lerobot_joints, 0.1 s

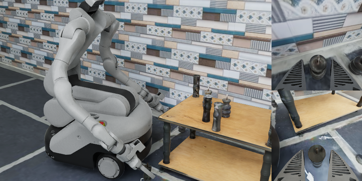R joints -57 -39 -22 -69 10 -2 35, 420 -236 117, 44 49 -75, 74 -67 0, 87. L joints 69 11 -16 -64 -40 -1 21, 297 613 82, 43 59 -68, 81 -59 0, 89. Base. Camera 871 -1616 1118, -33 88 -34, 93 36 0
{"right_j1.pos": -56.8, "right_j2.pos": -39.1, "right_j3.pos": -21.7, "right_j4.pos": -69.1, "right_j5.pos": 9.9, "right_j6.pos": -2.0, "right_j7.pos": 34.9, "right_grip.pos": 72, "left_j1.pos": 69.1, "left_j2.pos": 11.4, "left_j3.pos": -16.3, "left_j4.pos": -63.6, "left_j5.pos": -39.6, "left_j6.pos": -0.7, "left_j7.pos": 20.7, "left_grip.pos": 74, "forward.pos": 0.0, "left.pos": 0.0, "turn_left.pos": 0.0}

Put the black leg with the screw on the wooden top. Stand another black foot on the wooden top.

{"right_j1.pos": -56.0, "right_j2.pos": -38.5, "right_j3.pos": -22.1, "right_j4.pos": -67.8, "right_j5.pos": 9.6, "right_j6.pos": -1.4, "right_j7.pos": 34.9, "right_grip.pos": 71, "left_j1.pos": 68.3, "left_j2.pos": 11.6, "left_j3.pos": -16.3, "left_j4.pos": -62.1, "left_j5.pos": -39.5, "left_j6.pos": -1.1, "left_j7.pos": 20.1, "left_grip.pos": 73, "forward.pos": -0.2, "left.pos": 0.0, "turn_left.pos": 0.0}
